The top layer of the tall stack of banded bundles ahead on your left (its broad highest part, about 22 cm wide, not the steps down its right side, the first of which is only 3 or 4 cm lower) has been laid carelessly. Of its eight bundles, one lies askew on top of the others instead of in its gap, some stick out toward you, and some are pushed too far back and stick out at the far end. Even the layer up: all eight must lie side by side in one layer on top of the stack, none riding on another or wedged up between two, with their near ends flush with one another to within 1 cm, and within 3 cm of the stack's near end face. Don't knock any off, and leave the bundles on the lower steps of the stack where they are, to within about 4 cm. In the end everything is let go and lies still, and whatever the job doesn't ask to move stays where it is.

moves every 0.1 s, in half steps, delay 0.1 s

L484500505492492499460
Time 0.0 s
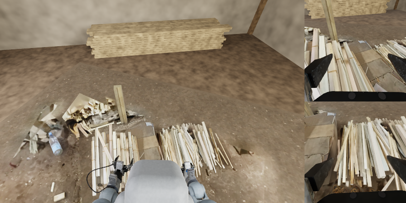C546 R557807386489557582599500514102e587752234 L453771382519526595598499481102e420746223

L469498510482484497460
L453486519478476495460
L441480524474472494478e508544558
L440478528471470492490e460542587
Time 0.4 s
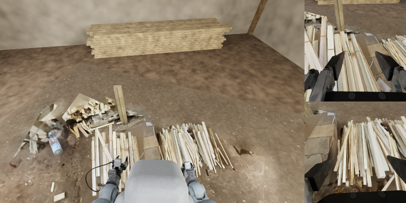C546 R557807386489557582599500514102e587752234 L446773383507542591600494495057e421749227

L440474530472470496500
L444476528472472496500
L439484524466472498500e353474668
L434486526464470496500e397480673
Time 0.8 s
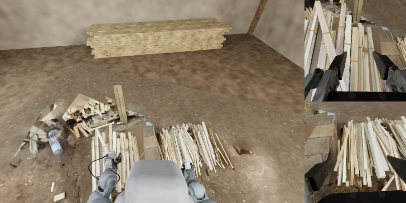C546 R557807386489557582599500514102e587752234 L434772387492560579598489518051e403752249

L426484529462466497500e445492670
L422482533464466496500e376396681
L428478537470468496500
L428484527474474506500
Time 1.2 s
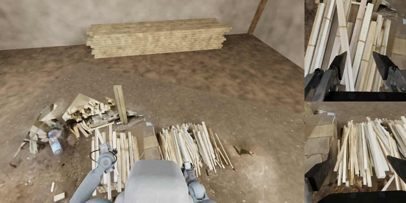C546 R557807386489557582599500514102e587752234 L420770392480582554589492545051e381737283

L445490520480482503500e441360580
L471494512490492503500
L485494511
hold
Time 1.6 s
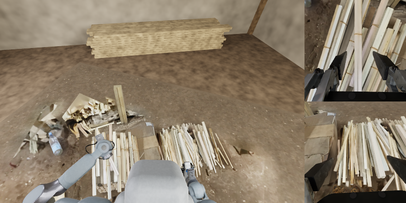C546 R557807386489557582599500514102e587752234 L414769394475586545585498552051e368714297

hold
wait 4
L498516504
L496534506
L494560506
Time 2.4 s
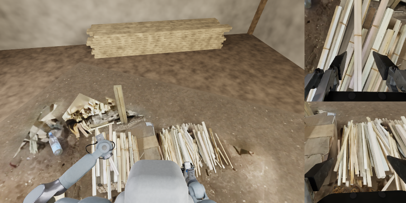C546 R557807386489557582599500514102e587752234 L413771395475585545585498552051e368715297

L491572509496500502500e502502506
L489570509e503498510
L487556513
L491544513
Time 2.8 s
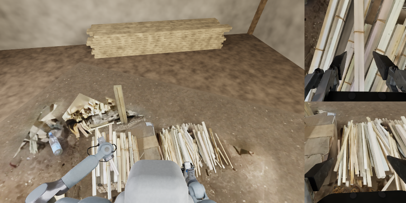C546 R557807386489557582599500514102e587752234 L412784398474586545585499552051e369716298

L493540509
L494530504
L494522502
L498512500500500500460e496492504
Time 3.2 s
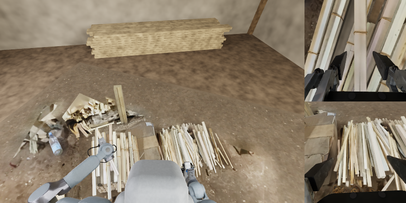C546 R557807386489557582599500514102e587752234 L410790400474586544585499552051e370718299

L500506498500500500460e496490504
L500500500500500500461
L500500500500500500477
L500500500500500500477
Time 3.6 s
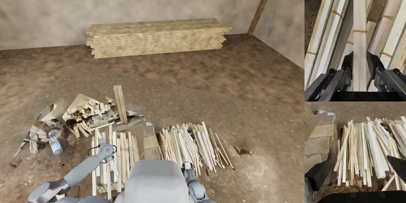C546 R557807386489557582599500514102e587752234 L410791400474586544585499552024e369717299

L500500500500500500477
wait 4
L500482500
L498464498
L481464491500514500490
L469476482500530500490
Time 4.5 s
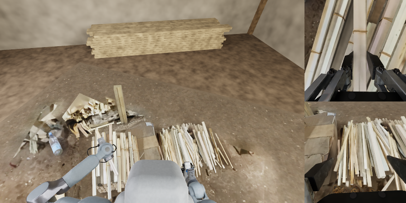C546 R557807386489557582599500514102e587752234 L410787399475586544586499551024e368713297

L450494467498538502490
L445506462496542502490
L456516469496528504490
L472524478496514502490
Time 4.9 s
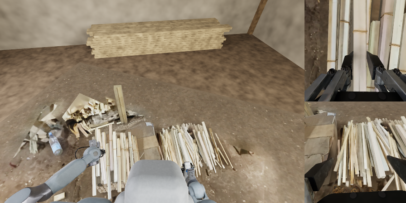C546 R557807386489557582599500514102e587752234 L401785395487586549596500527024e361696287

L493518486498506500490
L492506495
hold
hold
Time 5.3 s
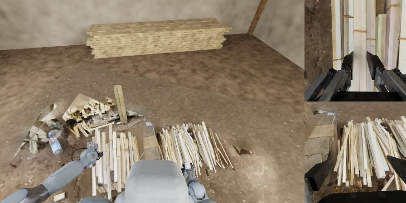C546 R557807386489557582599500514102e587752234 L399788393488587549597501523024e360692284

hold
L502508498
L504514498498502500490
L504516498
L500516500498502502490
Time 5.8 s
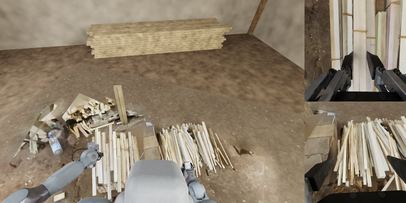C546 R557807386489557582599500514102e587752234 L399790392489587548598501522024e360693285

L500514500
L500516498
L498516500
L500516500
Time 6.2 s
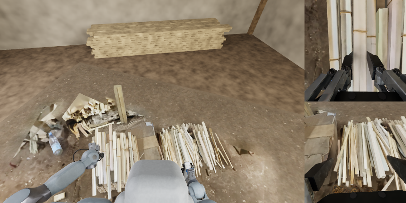C546 R557807386489557582599500514102e587752234 L400792392488587548598502521024e361695285

L500516500
L498518498502500500490
L498514498
L500514496
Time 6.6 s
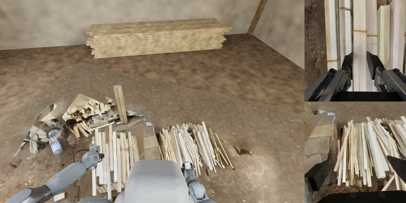C546 R557807386489557582599500514102e587752234 L400795393488586549598502521024e361696286

L500514500502500502490
L500516498504500502490
L500518496
L500500500
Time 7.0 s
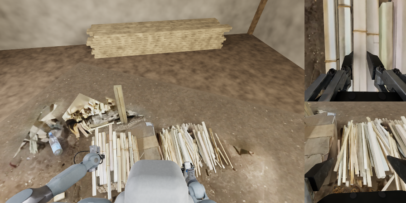C546 R557807386489557582599500514102e587752234 L399797393487585551598502521024e361697286

L500500500
hold
hold
hold
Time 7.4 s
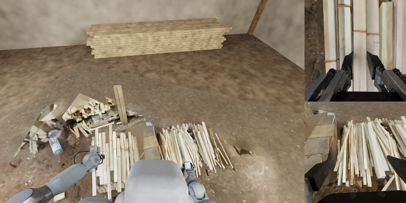C546 R557807386489557582599500514102e587752234 L399797393487585551598502521024e361697286

L500502500500500500514
L500502500500500500505
hold
hold
hold
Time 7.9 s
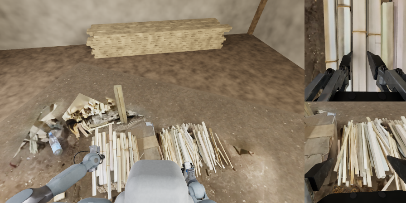C546 R557807386489557582599500514102e587752234 L399797393487585551598502521029e361697286

hold
L500484500
L500468502
L498450526502498500471
L497444546504498500471
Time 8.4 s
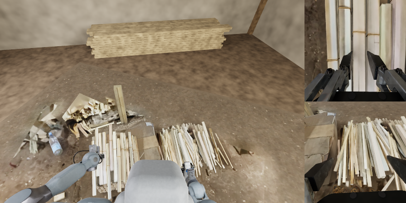C546 R557807386489557582599500514102e587752234 L399793393487586550598502521018e361698287

L503450580503486492483
L507460602503474486500
L510460620505468484500
L506462624503468484500
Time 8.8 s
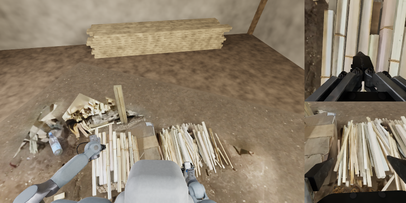C546 R557807386489557582599500514102e587752234 L402786411487587548593494535000e367709297

L510462626503468482500
L506462626503466482500
L506464618503468482500
L503466608503470484500e556502592
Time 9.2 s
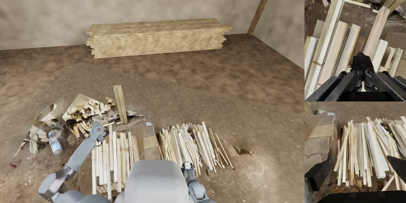C546 R557807386489557582599500514102e587752234 L406780435489588546582482554000e379719316

L500472588501474486500e545486577
L497478572499480490500
L495486550500484494500
L496490536500488496500
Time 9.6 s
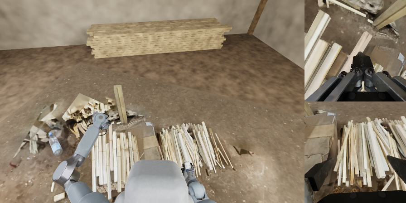C546 R557807386489557582599500514102e587752234 L408775450490589545572475565000e387719329

L493494518500494498500
L492496507e496488504
L494498500e492490499
L494496500
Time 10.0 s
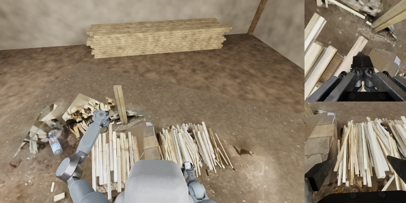C546 R557807386489557582599500514102e587752234 L407775453490589545570474567000e390718332

L496496500
L496496500
L496496500
hold
hold
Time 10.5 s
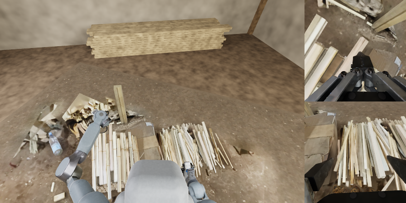C546 R557807386489557582599500514102e587752234 L407775453489589545570475567000e390718332

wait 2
L499510518
L498518534
L498536558
L493546575
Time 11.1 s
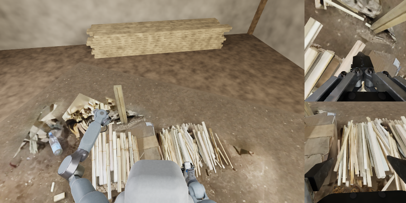C546 R557807386489557582599500514102e587752234 L407777458490588546570474567000e393717336

L490558563
L485566545
L484562525
L489550513
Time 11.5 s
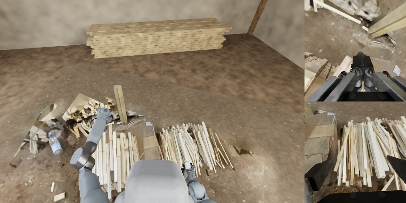C546 R557807386489557582599500514102e587752234 L407787471490588546570473566000e404716345

L493528490
L500512470496500500500
L509508455494500500500e458506471
L515508451494502498500e456506469
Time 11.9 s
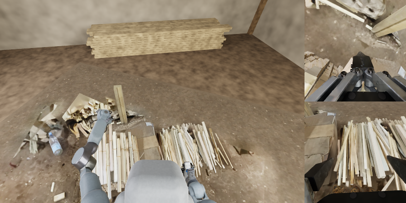C546 R557807386489557582599500514102e587752234 L406792467490589543568475569000e404717344

L514510445494504500500
L514512443494502500500
L516512445494502500500
L518512445494502498500
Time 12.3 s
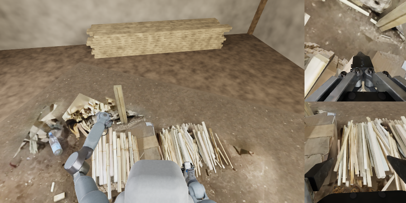C546 R557807386489557582599500514102e587752234 L407792457490591541569477569000e396718338

L515514451494502498500
L511510461
L508512469
L506512476
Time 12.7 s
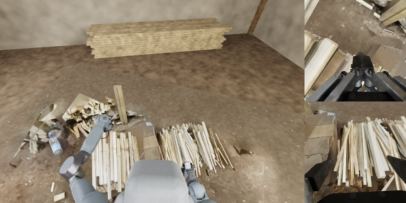C546 R557807386489557582599500514102e587752234 L409792450490592539569478569000e392720333

L505496488
L502480498e497482510
L495454512e499470518
L485434521
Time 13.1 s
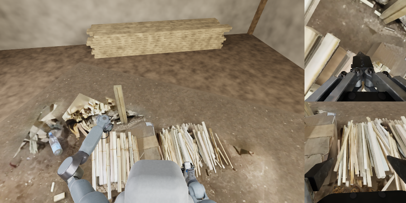C546 R557807386489557582599500514102e587752234 L409788449491592538569479569000e390717333

L459452521
L435474518504500502500
L399490515506498502500
L385494516508500501500
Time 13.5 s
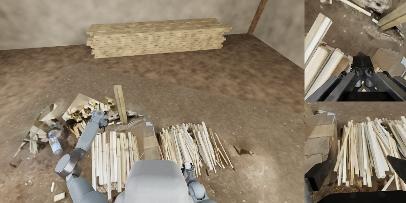C546 R557807386489557582599500514102e587752234 L398781453491591541570477568000e388713333

L389500513508498503500
L405504512506498502500
L441528518
L459548521
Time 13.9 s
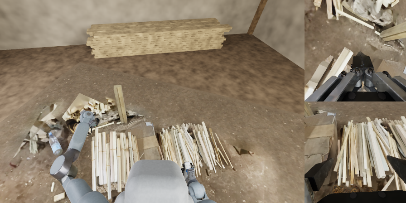C546 R557807386489557582599500514102e587752234 L379781457490588546570474567000e386711333

L485554517e524496526
L491546513e520492523
L491524491
L500512470496500502500
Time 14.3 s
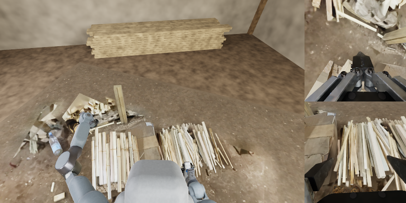C546 R557807386489557582599500514102e587752234 L377790460490589545569474567000e388710335

L509508453494500500500
L519508449492502499500
L518510447492502499500
L517510449494502498500
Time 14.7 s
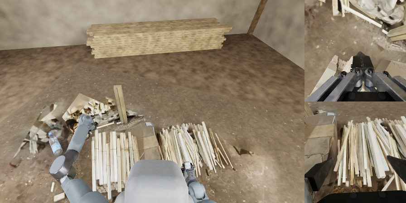C546 R557807386489557582599500514102e587752234 L378790451490590541569476569000e384710330

L515510455494502498500e472486474
L513510461494502500500e479482479
L510508471494504502500
L511508477
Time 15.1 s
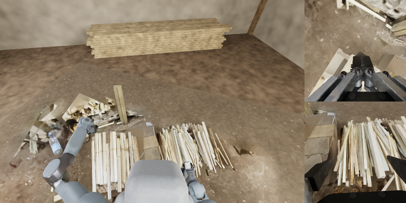C546 R557807386489557582599500514102e587752234 L380790443490592538569478569000e379708325

L505494492
L500480504
L503464508
L504456506
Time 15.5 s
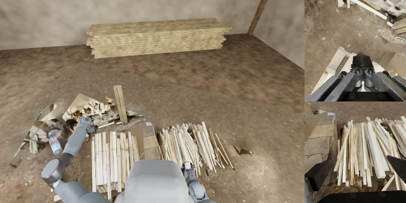C546 R557807386489557582599500514102e587752234 L380787443490592537569479569000e377707323

L517470479502498496500
L527486454501496492500
L539506419499498492500e455482433
L551510400499498490500e452478419
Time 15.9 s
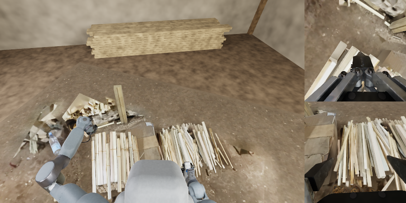C546 R557807386489557582599500514102e587752234 L384782435494592538565475572000e372704316

L558514384497500490500
L564512381499500488500
L564510381501498488500
L564510379499498488500
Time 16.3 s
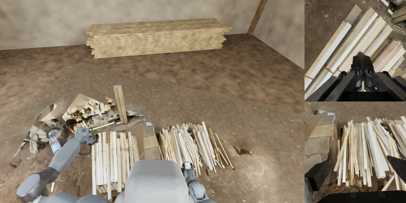C546 R557807386489557582599500514102e587752234 L393784414499592538560470574000e364698301

L566512377497500488500
L564514375497498488500
L564514375499498488500
L564514373499498488500
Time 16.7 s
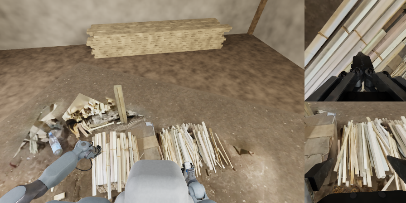C546 R557807386489557582599500514102e587752234 L405785389507592539554463576000e360685283

L562514372497498486500
L562514372497498486500
L560514372497496488500
L563514369495496486500e512422469
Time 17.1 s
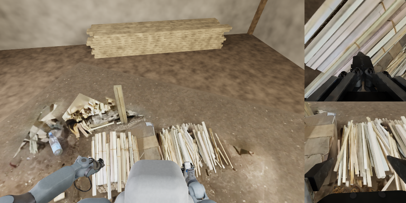C546 R557807386489557582599500514102e587752234 L416786365513590541547458578000e360671272

L560512378495498486500e515430479
L553510386495498490500
L544510405497498492500
L539508421497498492500
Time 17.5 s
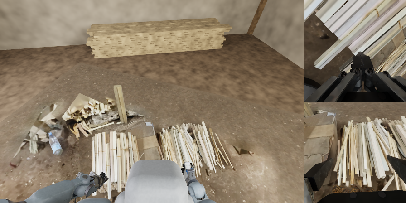C546 R557807386489557582599500514102e587752234 L426788345519589541542455579000e362659268

L524506444498498494500
L517504461
L509504479e501502488
L507502489e499506488
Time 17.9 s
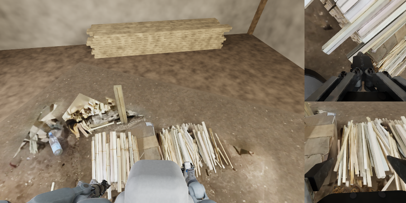C546 R557807386489557582599500514102e587752234 L429788337520589540540455580000e363656267

L506500498
L506500498
L504500498
L504500498
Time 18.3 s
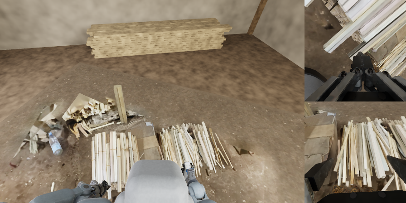C546 R557807386489557582599500514102e587752234 L429788336521589540540455580000e363657266

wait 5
L513510491498500498500
L525518482
L544534467496500498500
L561546454494502498500
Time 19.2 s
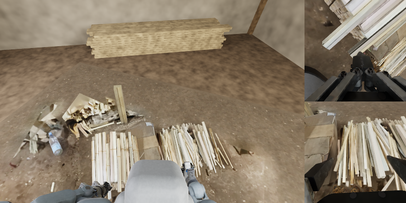C546 R557807386489557582599500514102e587752234 L434792334521589539540455580000e362663270

L557558454492502499500
L541568459492500501500
L515564481496500504500
L500556494496500506500
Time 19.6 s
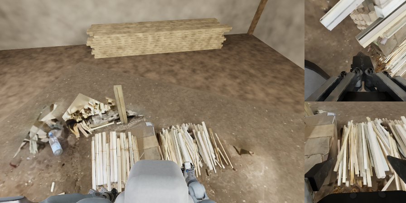C546 R557807386489557582599500514102e587752234 L444802328522590536541457581000e359676278

L487532523500498504500
L487510543504498502500
L484498561506498502500
L486496565506498500500
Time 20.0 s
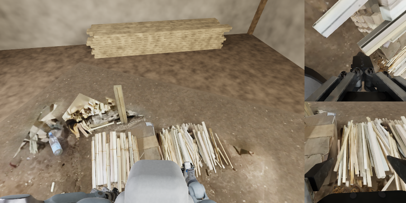C546 R557807386489557582599500514102e587752234 L443807333521591537541458581000e359683281

L485494569508496501500
L484494565508496501500
L488494555506498500500
L485496547506498502500
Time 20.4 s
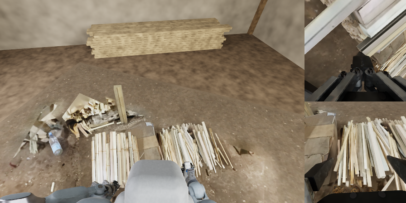C546 R557807386489557582599500514102e587752234 L441806345521589541540454579000e359685282

L488496535
L492498525
L490502499
L488506477498500504500
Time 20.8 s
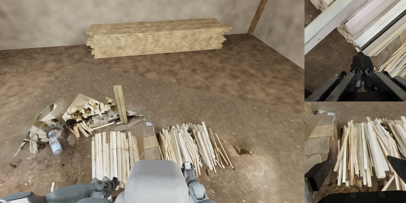C546 R557807386489557582599500514102e587752234 L440806349520588543540453579000e359686282

L482514435491500509500
L484518411489500509500
L481522389485502511500
L480524381485502511500
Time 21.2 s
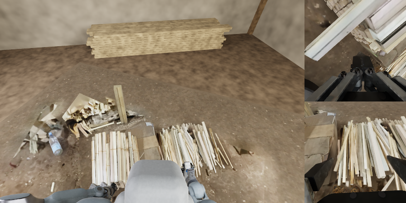C546 R557807386489557582599500514102e587752234 L436809334514592537543460581000e359682281

L477520397487502511500
L474516416489502511500
L463508454493500513500
L454504479495498512500
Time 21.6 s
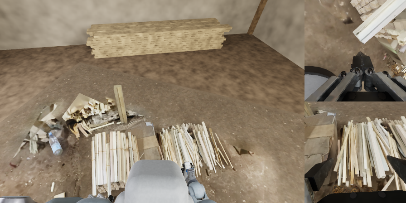C546 R557807386489557582599500514102e587752234 L431812318507595530547470583000e359680279

L463496520501498508500
L475494548504498504500
L480490565508498501500
L480490565508498501500
